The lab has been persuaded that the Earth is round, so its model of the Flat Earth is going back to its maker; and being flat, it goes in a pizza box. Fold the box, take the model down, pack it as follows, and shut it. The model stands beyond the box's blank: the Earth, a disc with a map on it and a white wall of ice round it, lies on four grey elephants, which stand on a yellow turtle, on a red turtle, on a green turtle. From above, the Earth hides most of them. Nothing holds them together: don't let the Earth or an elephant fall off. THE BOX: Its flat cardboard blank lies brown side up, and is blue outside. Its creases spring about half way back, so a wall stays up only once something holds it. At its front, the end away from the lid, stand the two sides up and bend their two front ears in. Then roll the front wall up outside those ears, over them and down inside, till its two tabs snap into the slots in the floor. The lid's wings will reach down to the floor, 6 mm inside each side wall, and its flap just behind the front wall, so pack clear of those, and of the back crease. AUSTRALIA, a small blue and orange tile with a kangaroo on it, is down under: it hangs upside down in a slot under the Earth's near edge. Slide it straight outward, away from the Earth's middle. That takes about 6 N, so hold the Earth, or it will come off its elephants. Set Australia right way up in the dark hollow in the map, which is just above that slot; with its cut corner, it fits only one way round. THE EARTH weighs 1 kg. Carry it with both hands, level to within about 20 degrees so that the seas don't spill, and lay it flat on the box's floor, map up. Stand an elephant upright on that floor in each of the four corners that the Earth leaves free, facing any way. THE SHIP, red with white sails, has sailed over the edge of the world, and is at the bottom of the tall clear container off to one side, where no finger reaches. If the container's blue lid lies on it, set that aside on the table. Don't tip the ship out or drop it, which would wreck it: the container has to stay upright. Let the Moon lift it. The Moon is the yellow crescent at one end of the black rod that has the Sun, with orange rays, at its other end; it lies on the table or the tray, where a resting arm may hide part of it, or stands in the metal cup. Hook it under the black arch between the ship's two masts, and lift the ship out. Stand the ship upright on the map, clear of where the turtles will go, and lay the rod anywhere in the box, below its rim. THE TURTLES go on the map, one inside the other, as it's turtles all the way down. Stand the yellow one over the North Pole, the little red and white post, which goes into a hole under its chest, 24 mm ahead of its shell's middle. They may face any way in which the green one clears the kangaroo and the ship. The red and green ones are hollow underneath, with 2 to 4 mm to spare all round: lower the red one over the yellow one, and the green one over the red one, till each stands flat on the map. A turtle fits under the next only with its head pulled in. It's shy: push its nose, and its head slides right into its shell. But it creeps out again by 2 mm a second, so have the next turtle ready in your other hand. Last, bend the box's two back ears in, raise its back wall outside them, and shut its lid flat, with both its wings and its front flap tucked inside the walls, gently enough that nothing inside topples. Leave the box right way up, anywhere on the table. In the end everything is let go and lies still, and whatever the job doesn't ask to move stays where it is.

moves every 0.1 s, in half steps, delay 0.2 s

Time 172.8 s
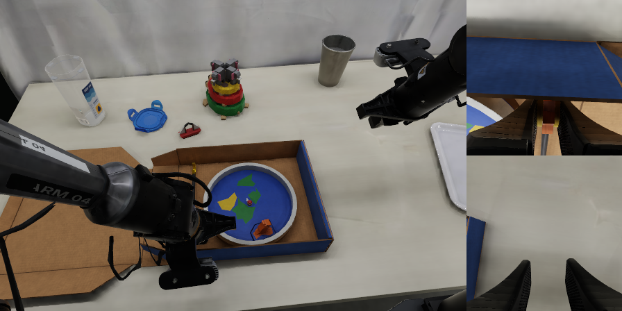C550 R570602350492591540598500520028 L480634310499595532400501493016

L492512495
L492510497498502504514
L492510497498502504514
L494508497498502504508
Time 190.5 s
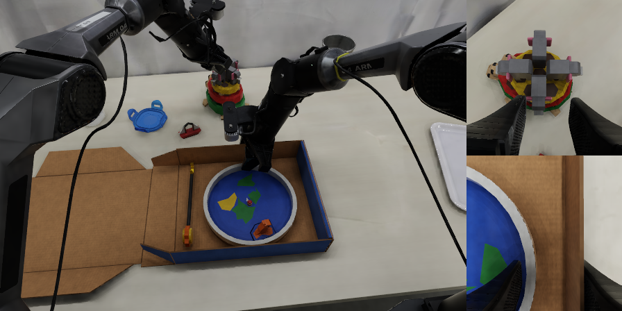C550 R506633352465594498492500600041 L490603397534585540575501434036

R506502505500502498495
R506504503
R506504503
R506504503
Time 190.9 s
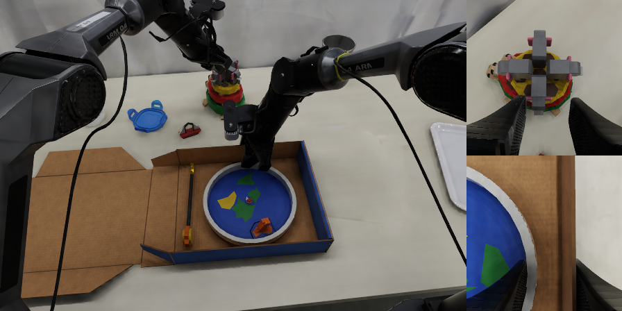C550 R506633352465594498493499600034 L490603397534585540575501434036

R504502502
R502502500
R502502500500500500508
R502502500500500500508
R502502500500500500505
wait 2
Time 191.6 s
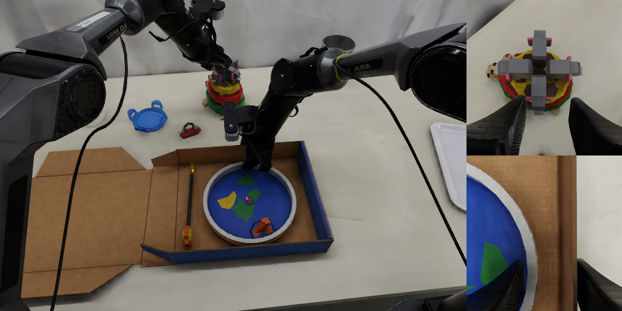C550 R507634352466594498493500600041 L490603397534585540575501434036

hold
hold
hold
hold
hold
R498496502
R498496502
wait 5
R500474500 L501508506500500500505
R500448500 L503518514500498500505
R504426500 L506526519
R508416499500502498500 L506528519
R526434498498514496500 L505526512
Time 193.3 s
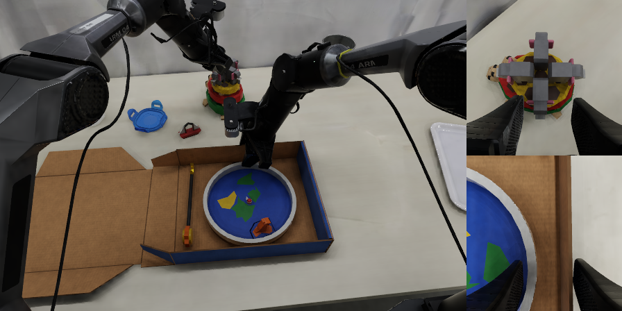C550 R506628353464593499494499600041 L491605399534585541576501435040

R545454496497524494500 L503524508
R565472496495534491500 L504522504
R577484493493540489500 L503522506
R581488493495544490500 L504514504
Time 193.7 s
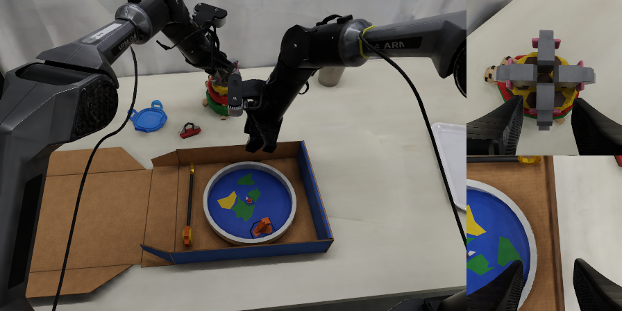C550 R511618353466594502505500600041 L491610401534585540576500435040

R581486493497546492500 L504508502
R579484497499548494500 L504504500
R578482501500548496500 L504502498
R578482501502548496500 L504502498
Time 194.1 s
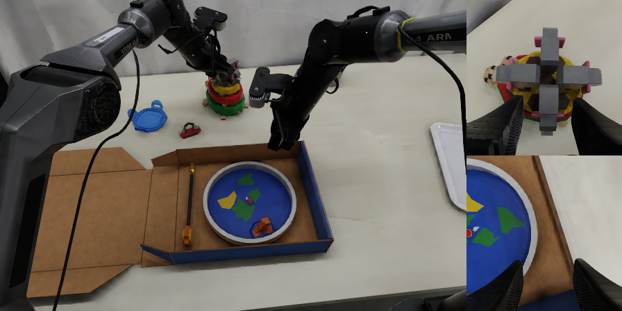C550 R523615351471595506527502596041 L491611401534585541577500436040

R576484501504548496500
R576484501504548498500 L502502498500500500460
R574484501506548499500 L502502500500500500460
R574482501506546501500 L500502500500500500474
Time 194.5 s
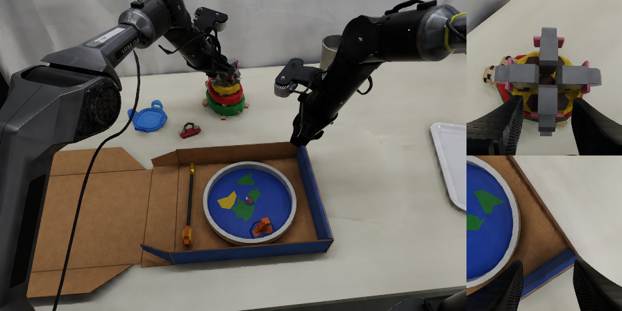C550 R535612351475596513552502585041 L491611401534585541576500435033

R574482501508546501500 L500502498500500500475
R574482503508546501500 L500502498500500500475
R572484502508548501500
R570484502508546503500
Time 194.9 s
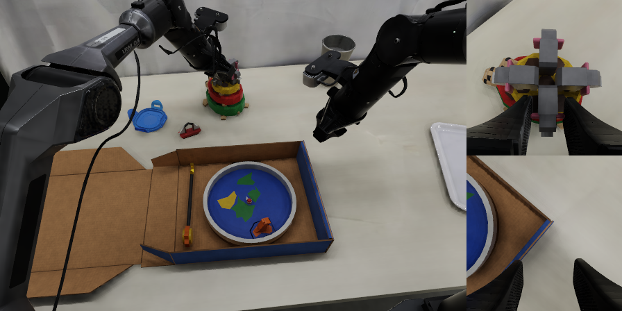C550 R547608350479595522573500568041 L492611402534585541577501436026

R568484502510544503500
R566484502510542503500 L498478498
R566484500510544503500 L498454496
R566484500510544505500 L497434492498502500490
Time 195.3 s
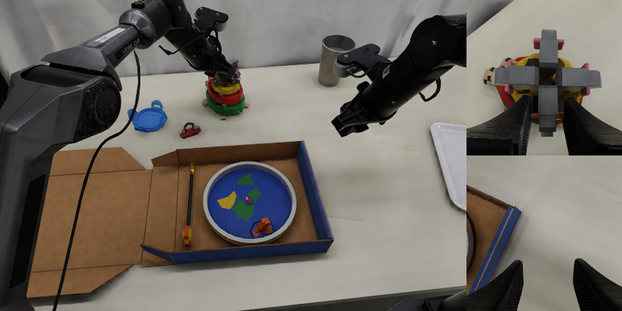C550 R558605350484594531588500547041 L492611402534584541577501436026

R564484500512542505500 L493422489500504500490
R544490502508526503500 L493434465500512500490
R522494504506512501500 L491448445500518498490
R508498505 L492468435500522498490
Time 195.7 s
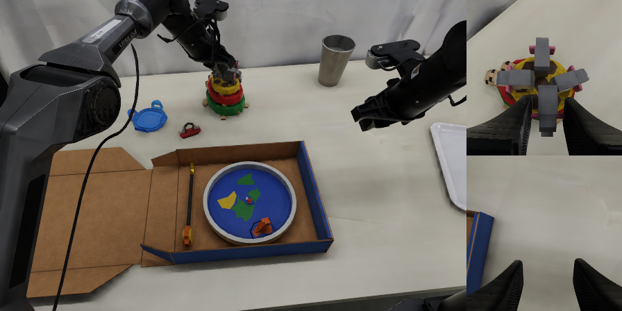C550 R568603350490592538597501524041 L492604400534585539575500434026

R504500502 L493482439500522496490
R504502502 L493500441501520494490
R504502502 L493510439501518494490
R504500502 L494516435503518494490
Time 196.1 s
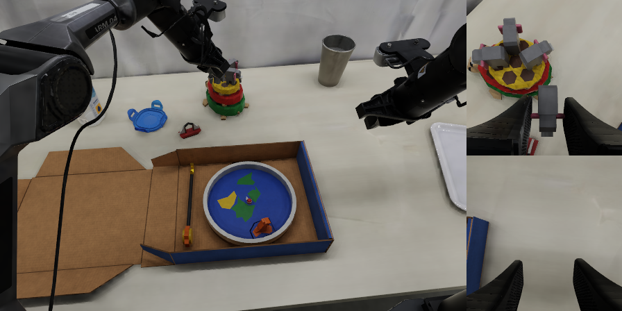C550 R569602350490591539598502520041 L491601388539587532566498425026

L494518435503518494490
L494518435505516494490
L494518437507516495490
L496518437509514495490
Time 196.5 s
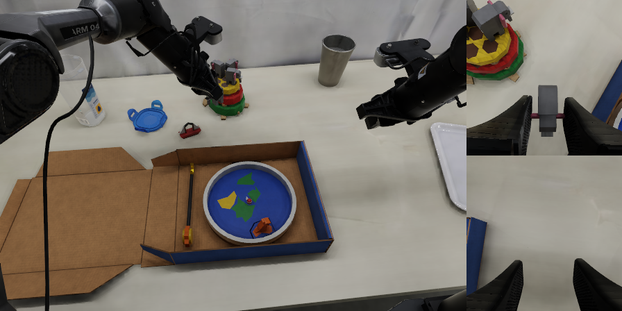C550 R570602350491591540598501521041 L490606375544586525557495418026

L496518435508514497490
L496518437508514497490
L496518437508512499490
L497518444508512499490
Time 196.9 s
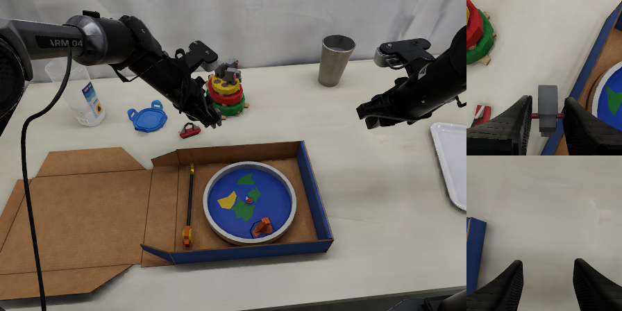C550 R570602350491591540598501521041 L489611362547586522549495413026

L499518448508510499490
L500520456506510499490
L501520466506508501490
L502518474506506501490
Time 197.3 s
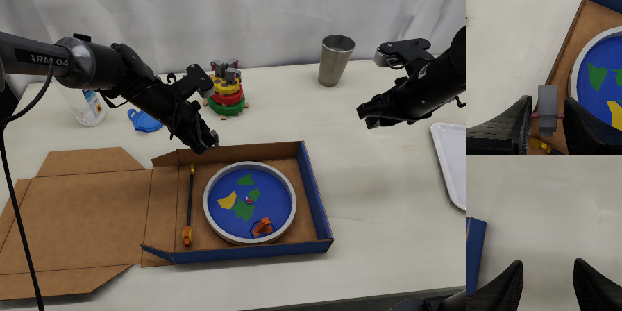C550 R570602350491591540598501521041 L488616352548585521543498410026

L504512482504504500490
L503510492
L504510498
L504510502
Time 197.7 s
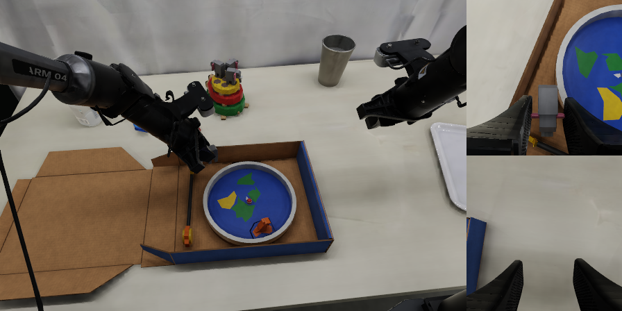C550 R570602350491591540598501521041 L487620347547586520539500408026

L504514502
L504518502
L504520500
L504514500
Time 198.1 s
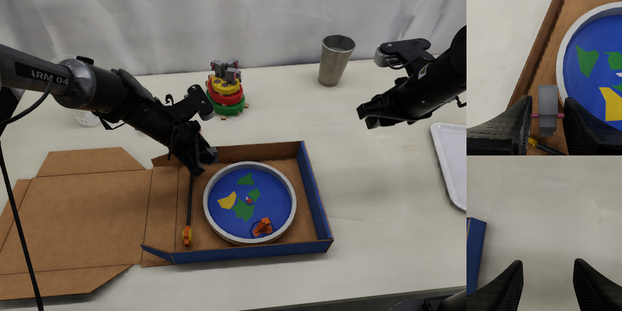C550 R570602350491591540598501521041 L487622347548585521539501408026

L504508500
L504504500
L504502500
L502504500
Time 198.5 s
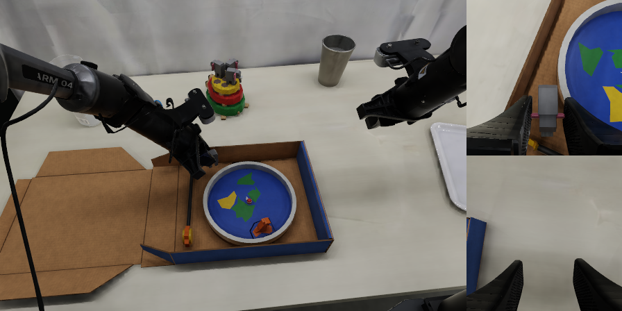C550 R570602350491591540598501521041 L487624347548585522540502408026

hold
hold
hold
hold
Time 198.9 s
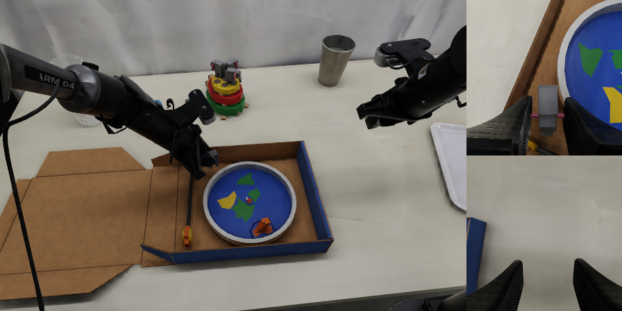C550 R570602350491591540598501521041 L488624347548585522540501408026

hold
R479500514498494500500 L498512500
R457500528498486500500 L496524502
R444500541498480500500 L494536501
R440504541496478500500 L492540501
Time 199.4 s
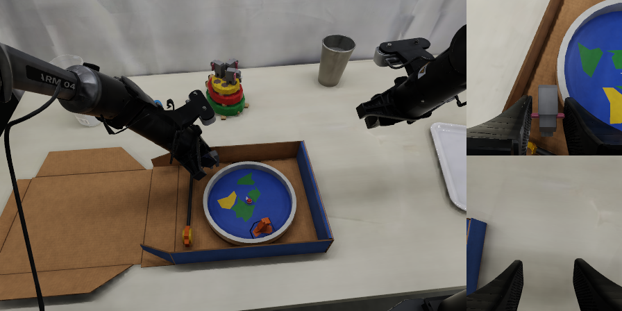C550 R569602351491591540598501521041 L488625347548585521539501408026

R438504539496478502500 L492528501
R434506538494478501500 L492514501
R434506538496480502500 L494508501
R437506537496480502500 L494510501
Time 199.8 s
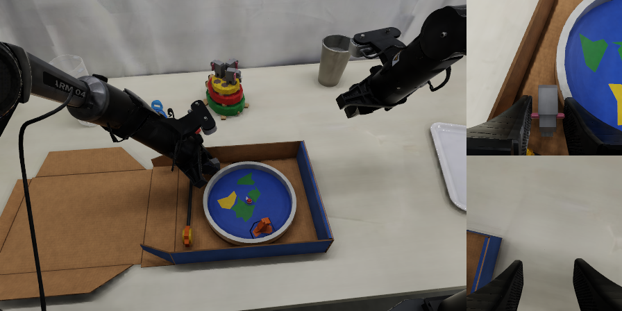C550 R560601359486591540595500532041 L488630346549585521538500408026

R441506533496482502500 L494512501
R441504533496482502500 L494512501
R439504533498482502500 L494512501
R439504535498480502500 L494512501
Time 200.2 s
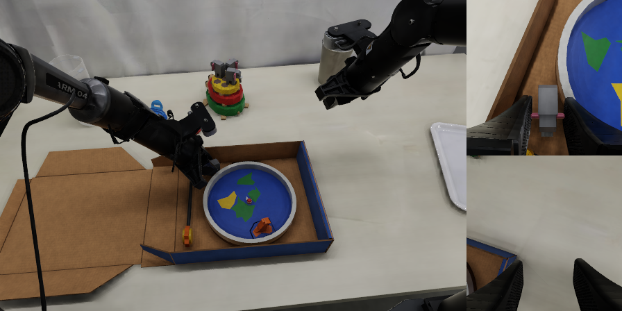C550 R550602366481591538591501542041 L488632346549585521539500408026

R437506535500480502500 L494510499
R435506536500480504500 L494506499
R435506534500482504500 L492506499
R435504534500482504500 L492506499
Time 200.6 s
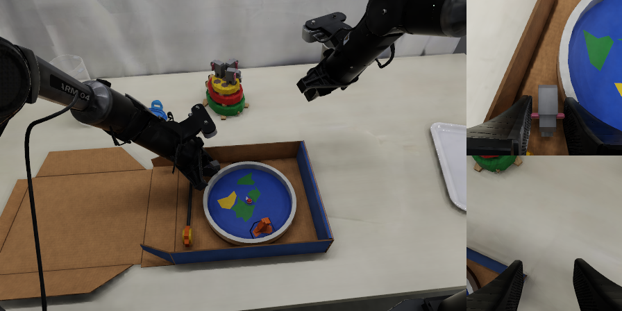C550 R543602372477590537587502549041 L488632346549585521539501408026

R437504533500482502500 L494506499
R439504531502482502500 L492506499
R439504531502484504500 L494504499
R437504533502484504500 L494504499
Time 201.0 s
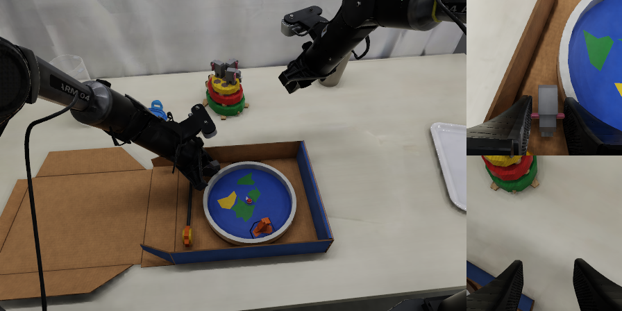C550 R534602379473589537583502556041 L488632346549584521539501408026

R435504534504482504500 L494504499
R431504536504482504500 L494504499
R428504538505480507500 L494504499
R426504538505480507500 L496504500
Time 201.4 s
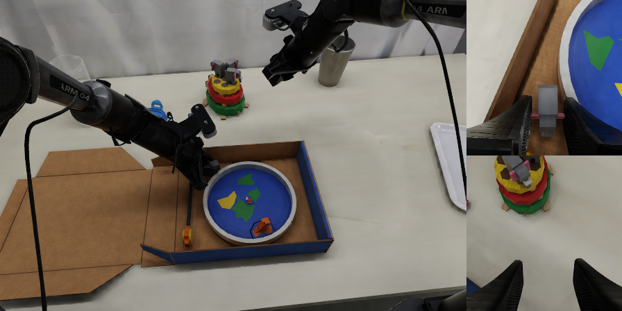C550 R525602385468587538578502563041 L488632346549584521539501408026

R446504523504486504500 L496504500
R450504520504486504500 L498502498
R454504518504488504500
R454504518504488504500
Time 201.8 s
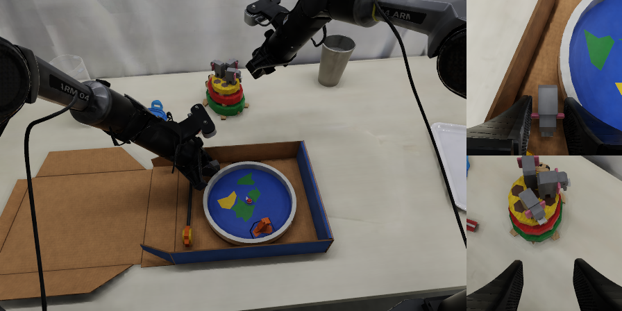C550 R516602392462584539573501569041 L488633347549584521539501408026

R461506513502490502500
R463504509502490502500
R467504505502490502500
R470504503500492502500
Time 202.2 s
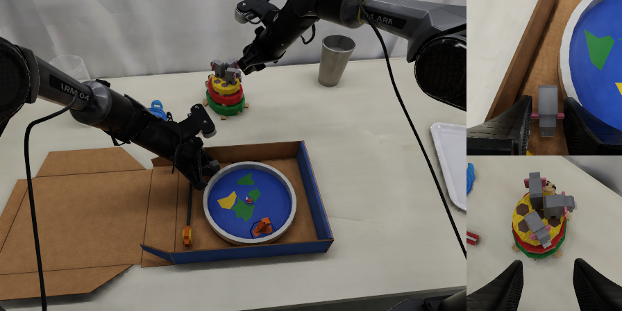C550 R511602396459582540570500572041 L488633347549584521539501408026

R472504503500492502500
R474504504500492502500
R474504504500492502500
R474506502500494502500
